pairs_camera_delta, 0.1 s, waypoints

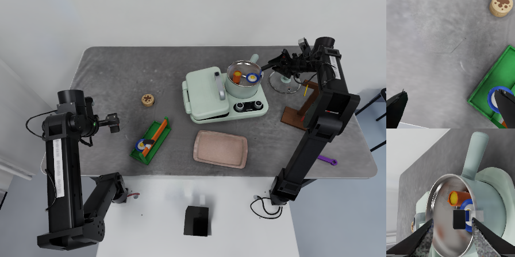R 331 -263 893, -66 -20 73, 62 41 67, 39. L -320 -4 740, -8 0 100, 98 -18 8, 88. Camera 860, -1 -49 -87

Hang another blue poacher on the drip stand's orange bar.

R: position x=-4 y=-2 z=+11 rotation rx=+0.1 ry=+0.8 rz=-0.3 grip=+2 | L: position x=+1 y=+0 z=+0 rotation rx=+0.5 ry=+0.0 rz=-0.1
